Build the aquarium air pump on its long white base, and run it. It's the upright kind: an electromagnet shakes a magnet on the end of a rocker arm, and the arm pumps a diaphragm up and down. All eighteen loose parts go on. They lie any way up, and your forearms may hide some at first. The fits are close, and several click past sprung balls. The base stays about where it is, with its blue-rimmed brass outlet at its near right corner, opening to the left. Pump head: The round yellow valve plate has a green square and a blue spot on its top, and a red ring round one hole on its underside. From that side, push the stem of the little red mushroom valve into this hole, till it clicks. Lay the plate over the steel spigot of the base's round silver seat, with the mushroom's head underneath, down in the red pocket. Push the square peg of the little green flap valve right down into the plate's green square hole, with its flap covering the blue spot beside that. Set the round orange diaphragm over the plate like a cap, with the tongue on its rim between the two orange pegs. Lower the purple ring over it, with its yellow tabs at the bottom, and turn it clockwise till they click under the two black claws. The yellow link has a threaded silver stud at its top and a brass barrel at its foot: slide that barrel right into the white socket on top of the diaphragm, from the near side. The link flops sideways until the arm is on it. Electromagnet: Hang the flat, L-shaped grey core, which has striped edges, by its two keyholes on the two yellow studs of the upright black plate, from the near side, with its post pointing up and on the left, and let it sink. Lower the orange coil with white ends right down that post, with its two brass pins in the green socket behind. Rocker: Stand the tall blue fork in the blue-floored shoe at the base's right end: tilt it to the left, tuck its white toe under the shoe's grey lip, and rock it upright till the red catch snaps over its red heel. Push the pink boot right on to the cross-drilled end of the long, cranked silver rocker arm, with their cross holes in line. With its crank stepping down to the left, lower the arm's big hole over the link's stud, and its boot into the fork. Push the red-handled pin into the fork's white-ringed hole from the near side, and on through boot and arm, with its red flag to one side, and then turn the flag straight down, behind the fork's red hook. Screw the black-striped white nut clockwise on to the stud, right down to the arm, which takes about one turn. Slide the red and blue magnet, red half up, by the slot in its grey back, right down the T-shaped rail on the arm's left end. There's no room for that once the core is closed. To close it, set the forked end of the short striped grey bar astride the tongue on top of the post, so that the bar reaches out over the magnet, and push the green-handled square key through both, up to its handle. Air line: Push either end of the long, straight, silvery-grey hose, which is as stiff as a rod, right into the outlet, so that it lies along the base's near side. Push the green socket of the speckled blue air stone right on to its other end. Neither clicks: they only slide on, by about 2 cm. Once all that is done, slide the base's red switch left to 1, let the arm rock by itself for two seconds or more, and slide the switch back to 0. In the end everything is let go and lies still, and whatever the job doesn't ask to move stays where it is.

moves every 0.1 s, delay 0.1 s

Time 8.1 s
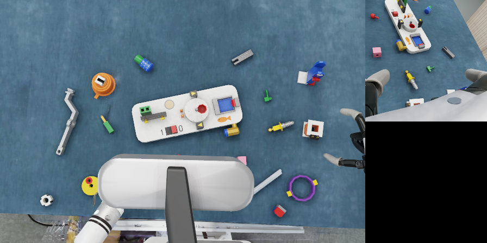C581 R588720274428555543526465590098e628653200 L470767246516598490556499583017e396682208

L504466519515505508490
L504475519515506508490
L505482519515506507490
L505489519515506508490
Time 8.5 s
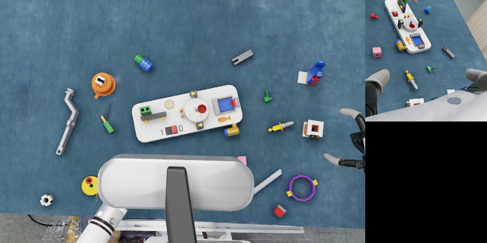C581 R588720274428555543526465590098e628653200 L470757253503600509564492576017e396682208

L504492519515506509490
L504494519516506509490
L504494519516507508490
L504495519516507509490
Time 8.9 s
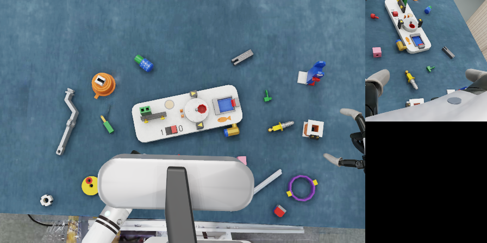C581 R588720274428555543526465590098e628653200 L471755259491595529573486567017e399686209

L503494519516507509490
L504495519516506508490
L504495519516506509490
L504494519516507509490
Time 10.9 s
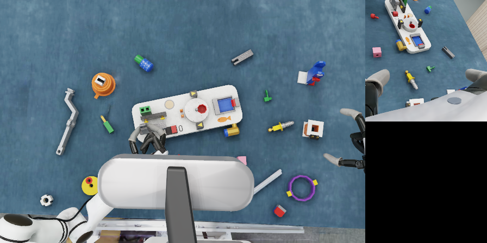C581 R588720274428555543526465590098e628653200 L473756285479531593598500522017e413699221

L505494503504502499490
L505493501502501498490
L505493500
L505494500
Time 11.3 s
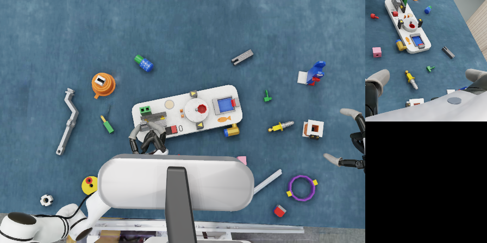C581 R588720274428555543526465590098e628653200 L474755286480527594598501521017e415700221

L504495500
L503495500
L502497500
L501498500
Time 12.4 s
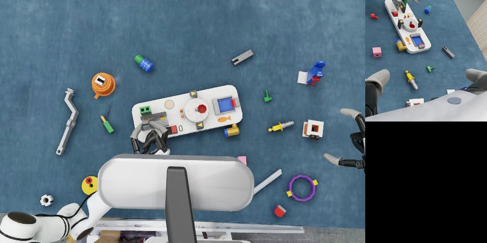C581 R588720274428555543526465590098e628653200 L475753287481527595598499520017e414699222

hold
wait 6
L499500502
L499500504
L498500507
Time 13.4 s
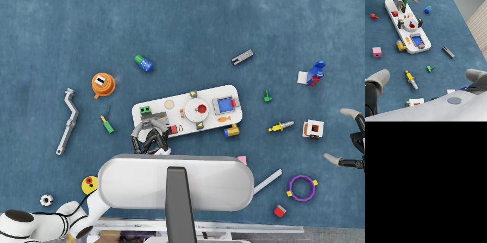C581 R588720274428555543526465590098e628653200 L475753288481526595598501519017e414698223

L497501508
L497501507
L497500507
L498500507
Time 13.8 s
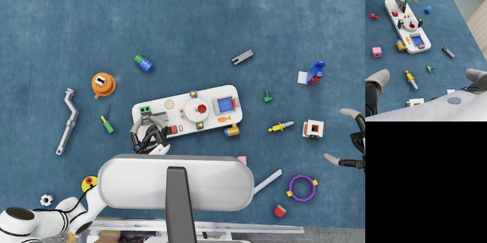C581 R588720274428555543526465590098e628653200 L475753290481527595598501519017e414698224

L497499508
L498501506
L498504503
L499505501
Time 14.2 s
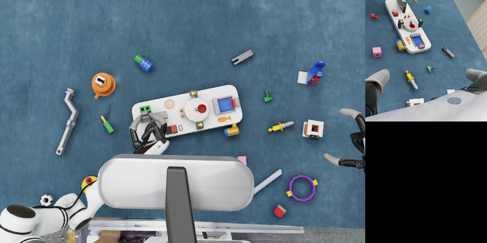C581 R588720274428555543526465590098e628653200 L474753293481526595598501519017e415698225

L500507500
L500509499
L500508498
L500504498
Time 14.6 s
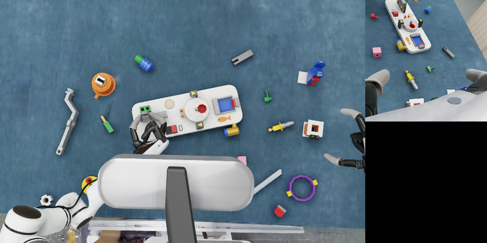C581 R588720274428555543526465590098e628653200 L474756293481526595598501519017e417700225

L500503498
L500503498
L500502498
L500502498
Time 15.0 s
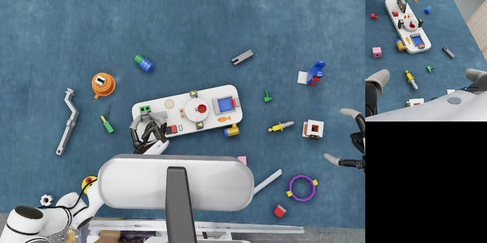C581 R588720274428555543526465590098e628653200 L474756293481526595598501519017e417700224

L500502498
L500502498
L500502499
L501501499
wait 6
L500501499499500500522
L500501499499500500522
L500501500500500500516
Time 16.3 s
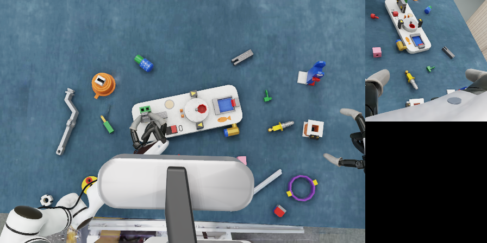C581 R588720274428555543526465590098e628653200 L475757292482528594598502518027e417700224

L498496503501499499505
L499497503
L499498502
L499498502
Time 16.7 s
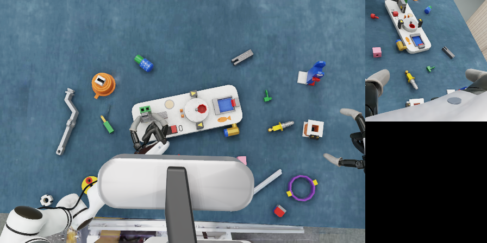C581 R588720274428555543526465590098e628653200 L474757292481527594598501519029e417700224

hold
hold
hold
hold
R508501513498505503460 L501489492
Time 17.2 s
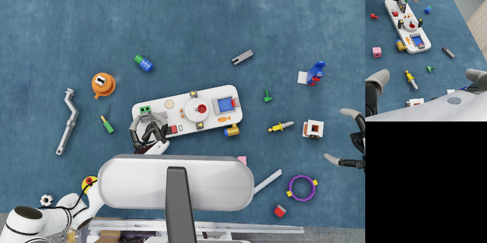C581 R588720274428555543526465590098e628653200 L474756292481527594598501519029e416699224

R516502525495511507460 L504478484
R512500521496509506482 L503483487
R510500518496508505500 L491484490
R513500522495510507500 L480480489
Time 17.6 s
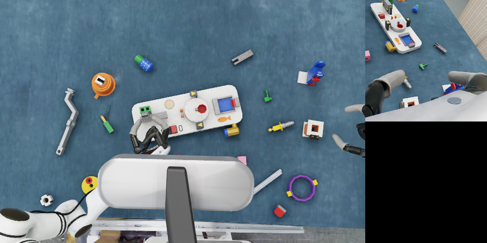C581 R594720282430551549540472587057e628652203 L474749288481527595598500519029e410695223

R511499519496509506500 L482483490
R509499516496508505500 L479486493
R508499516496509506500 L472486495
R509498516496509506500 L467485496
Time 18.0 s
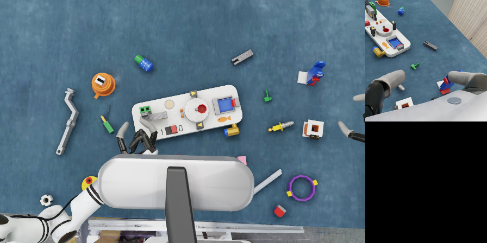C581 R598720289432549554552480583057e627651207 L466742286481527594598501519029e404688222

R507499514495509506500 L468485495
R507498514495509506500 L468485495
R505498513495509507500 L469485496
R505499511495509506500 L469485496
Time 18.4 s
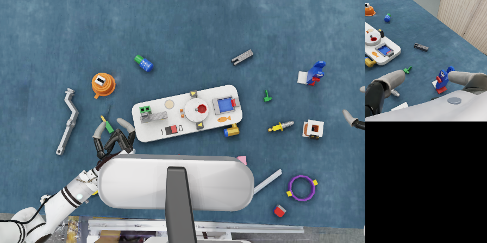C581 R601720294435546560564490576057e627648211 L453736285481527594598500519029e398679221

R503499509495509506500 L467484496
R503499509495509506500 L467485496
R502499507494509506500 L467485496
R501499506494509506500 L467485495
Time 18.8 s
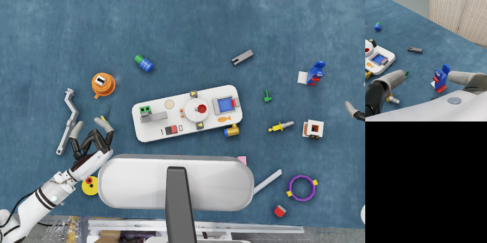C581 R603720298440546565575503567057e625645217 L439729284481527594598500519029e394671219

R500499505495509506500 L468485495
R499499503494511506500 L481492497
R498499501492513507500 L494499498
R495499498491514508500 L500502498
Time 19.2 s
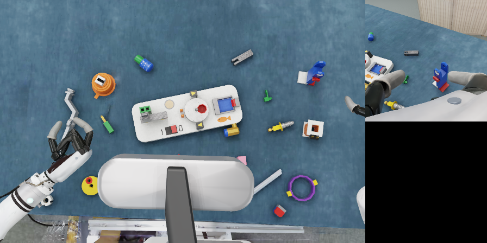C581 R603720300445546569582514556057e622642222 L431725283481527595598501520029e393667217

R494499495491514507500 L500502499
R492500491490513507500
R491500489490514506500
R489502485490514505500
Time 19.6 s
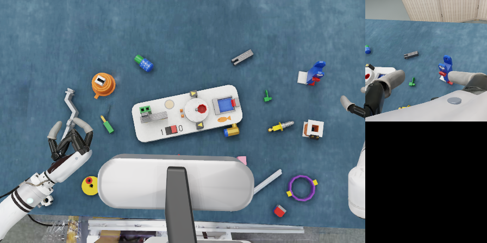C581 R600720297455551573589531533057e617638230 L431725283481527594598501519029e393667217

R488506482490514505500
R488516478490514504500
R487524477490514503500
R491518485494507502500
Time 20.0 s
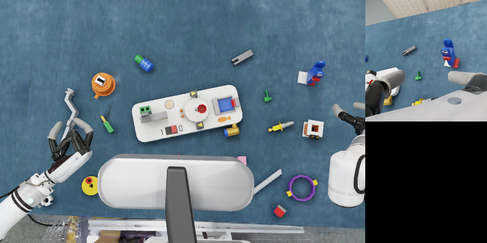C581 R596724290466557575591539513057e612639238 L431725283481527594598501519029e393667217

R493519489496505501500
R494526487495507501500
R492527486494505501500
R494528488496504501500
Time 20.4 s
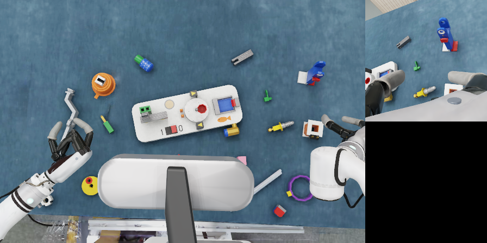C581 R593733285471562573591541501057e609647244 L431725283481527594598501519029e393667217

R495532488497505500500
R495532488496504500500
R495530489496504500500
R496528491497504501500
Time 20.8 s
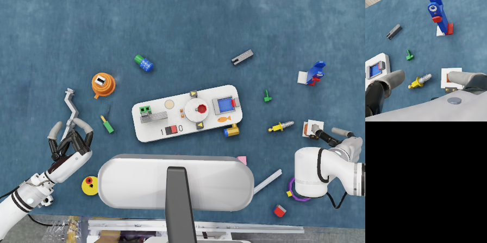C581 R591744280475565572591542493057e605657247 L431725283481527594598501519029e393667217

R496527491497503501500
R497519494
R497515495499502500500
R498513496
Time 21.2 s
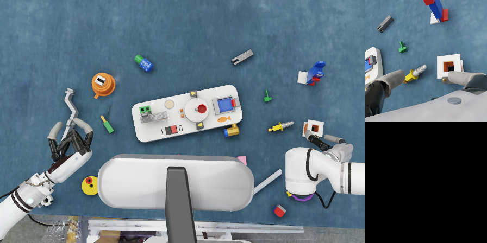C581 R589753278478567571590542488057e603664247 L431725283481527594598501519029e393667217

R499512496499501500500
R499510497499501500500
R499509497
R499508497499501500500
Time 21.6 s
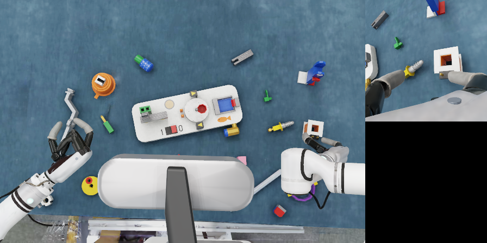C581 R589757276479568571590542487057e602668247 L431725283481527594598501519029e393667217

R499508497
R499508497499502500500
R499506498
R499503499
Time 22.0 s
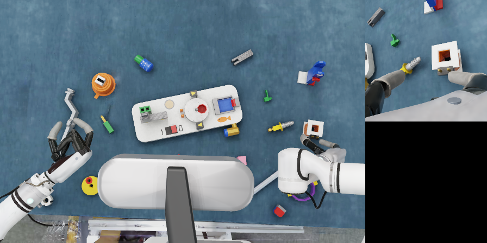C581 R588760276480568570590542485057e601670248 L431725283481527594598501519029e393667217

hold
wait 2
R503504503500500492500
R506507507500500484500
R506508508500499481500
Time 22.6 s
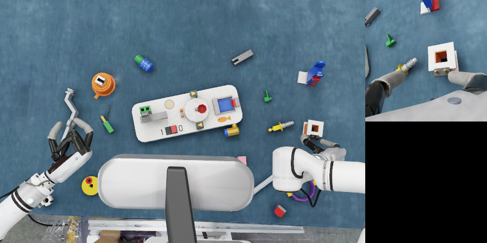C581 R589761277486570570592535484057e596673249 L431725283481527594598501519029e393667217

R506508507500500481500
R506508507500500482500
R505509507500500484500
R504511507500500489500
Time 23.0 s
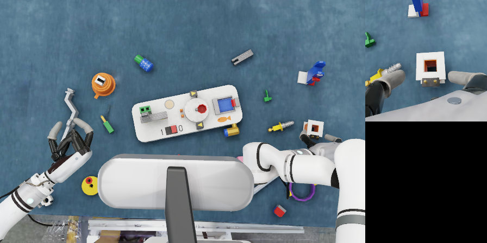C581 R592764280504571570598510484057e581682252 L431725283481527594598501519029e393667217

R501512506500499494500
R501511505500499497500e484505499
R501509505500500498500e486503500
R501507504500500498500
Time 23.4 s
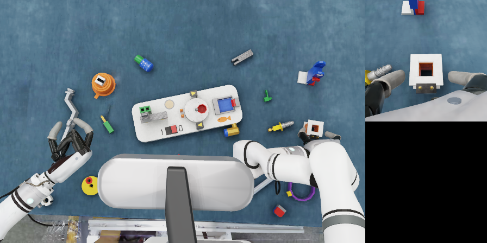C581 R593769282510571570599502484057e573686252 L431725283481527594598501519029e393667217

R500504502
R499505502
R500506503
R500507503
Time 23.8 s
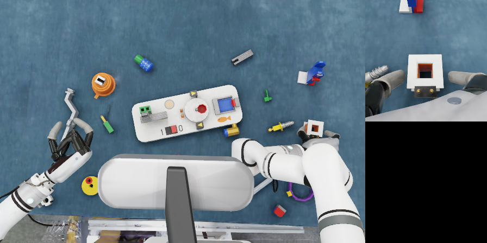C581 R594771283511571570599500484057e571687251 L431725283481527594598501519029e393667217

R500504502
R499502501
hold
hold
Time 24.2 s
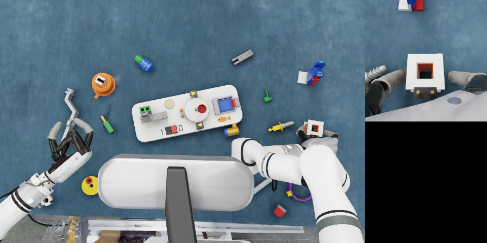C581 R594772283511571570599500484057e570688251 L431725283481527594598501519029e393667217

hold
hold
R500500501500500500460
R500500501500500500460
R500500500500500500467
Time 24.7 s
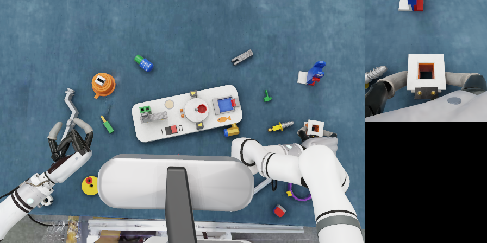C581 R594772284511571570599500484038e570688251 L431725283481527594598501519029e393667217

R500500500500500500467
R500500500500500500467
hold
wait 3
R499485501 L514499499504502505525
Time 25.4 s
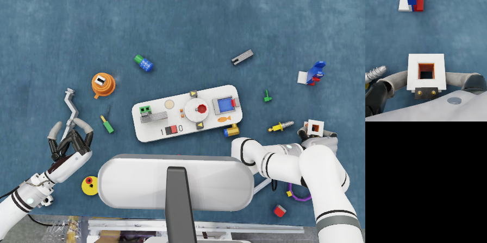C581 R594772284511571570599500484038e570687251 L431725283481527594598501519029e393667218

R499470501501499500490 L527499499508505510525
R502470503 L526500499506505507514
R497479508505495500490 L527499500507505508505
R491484513509491501490 L533498500510506511500
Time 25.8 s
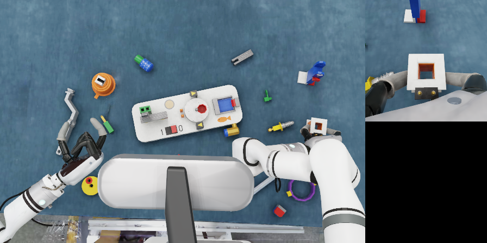C581 R593764285509569571599501486038e573683253 L439725282484515597598510515050e393668219

R493489510506492500490 L526499500506504506500
R492490511507491500490 L525500500506504507500
R488489515511488500490 L531499500509506511500
R491492511507491500490e494496503 L525499499506505507500
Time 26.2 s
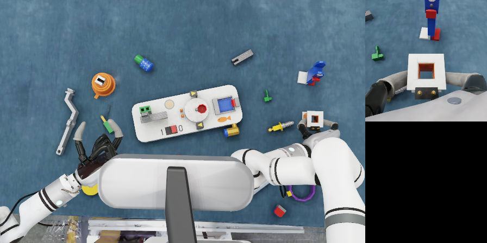C581 R589759290499560580600503499038e574682254 L450724282490502599597522510051e394669221

R489492508507490500490e493496503 L525499500506504507500
R484489512510487501490 L532499500509505510500
R488492509507490500490 L525499500506504507500
R485491507506490501490 L524499500506504507500
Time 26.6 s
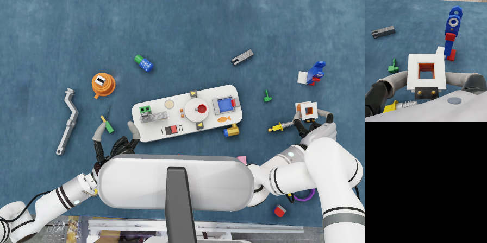C581 R584756294486550586599503514038e572681255 L461724281497490599594532506051e396670223

R481487510509487501490 L531498499509506511500
R485491507507490500490 L525499500506505507500
R484490505507490501490 L525499500506504507500
R478487506509487502490e490499501 L532498500510505511500
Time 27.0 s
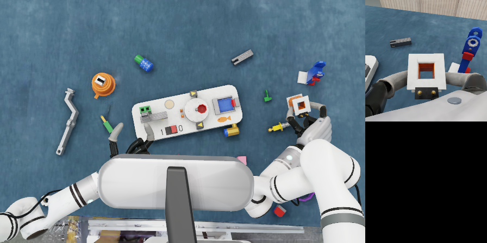C581 R577751298472539588595502530038e570682255 L472723280506478597590544504051e397671225

R483490505506490501490e490498502 L525498499506504507500
R482490503506489500490 L524499500506504507500
R477486504509486502490 L531499500509506511500
R482490502506489501490 L525498500506504507500
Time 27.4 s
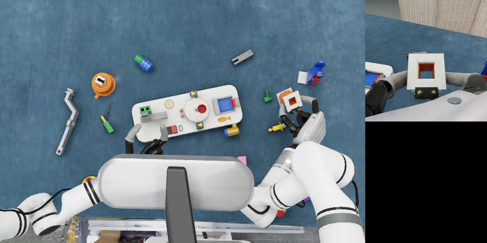C581 R570747300458530586590500544038e568682255 L482723279515469594584554504051e398672226

R481489501506490501490 L525498500506504507500
R476484501508487502490 L531499499509506511500
R480488500506489501490 L525498499506504507500
R481488498506489501490 L525499500506504507500
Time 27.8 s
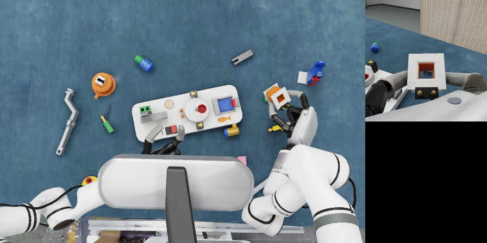C581 R561742301443520580581496559038e565684254 L494722279526460588577564505051e400675227

R474484497509486502490 L531499500509506511500
R480488498506490501490e490503498 L524498500506504507500
R480488496506490501490 L524498500505504507500
R475484494508487502490 L531499499508505510500
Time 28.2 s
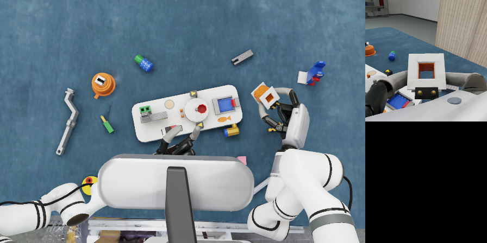C581 R553737300432512572572492569038e563685253 L503722278536455582570571508051e401679227

R480487495506489502490 L524497499506504506500
R480486494507489502490 L509498501
R475483492509487502490
R479486493507490501490
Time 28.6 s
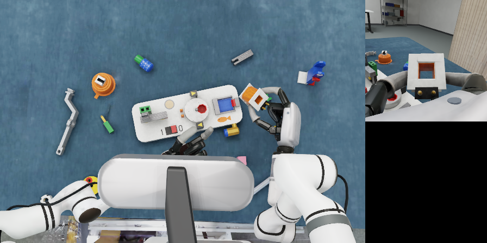C581 R544732298421503561560487579038e559686252 L510722278543453577565575510051e402685223

R480486491506490502490
R476482488508487502490e449502486
R479487490507489498490
R480488491505489499490
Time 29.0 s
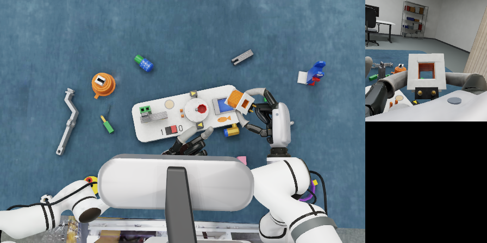C581 R535725294412495547547481586038e548687249 L510722278543453577565575510051e402685223

R488491495503493501490
R495497498502497499490
hold
hold
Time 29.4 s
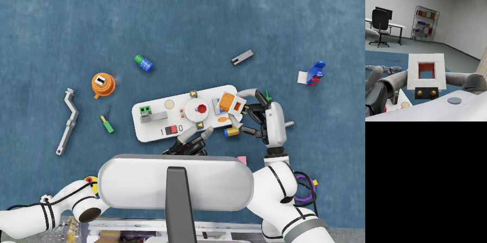C581 R531723292408493539540478589038e543688247 L510722278543453577565575510051e403684224

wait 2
L507501504497504500500
L512502507494507499500
L513500508496508499500
L508501503499505500500
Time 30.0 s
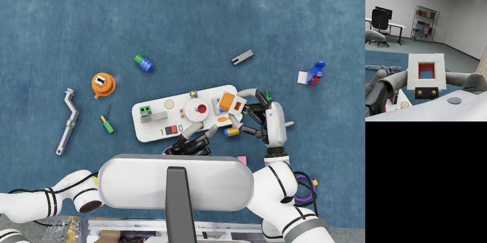C581 R531723292408493539540477589038e543688247 L513722280546457577566575502051e405679234

L506501502499504500500
L506502503497504500500
L507500504498504500500
L506501503498504500500
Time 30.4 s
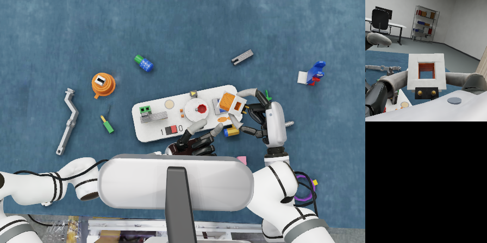C581 R531723292408493539540477589038e543688247 L516723281551459576567574495051e410673243

L505501503498504500500
L505500503499504500500
L504500503499503499500
L502500501
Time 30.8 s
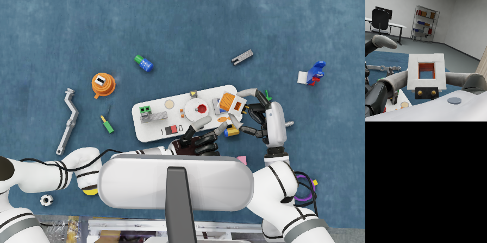C581 R531723292408493539540477589038e543688247 L519723283554461575567574490051e415669249

hold
hold
hold
L509501505
L517501511501501500500
